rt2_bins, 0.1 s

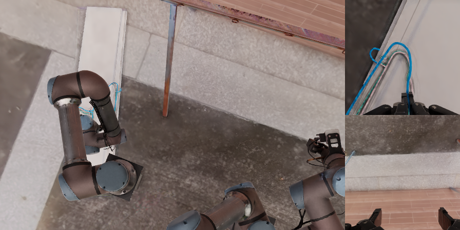R 373 -365 1038, 46 1 -89, 0 100 1, 88. L 171 582 110, -2 -2 -100, -67 74 0, 4. Camera 54 78 2508, 15 6 -99, 37 -93 0

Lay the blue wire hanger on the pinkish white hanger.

0 128 128 128 128 128 128 0 128 128 128 128 128 127 255
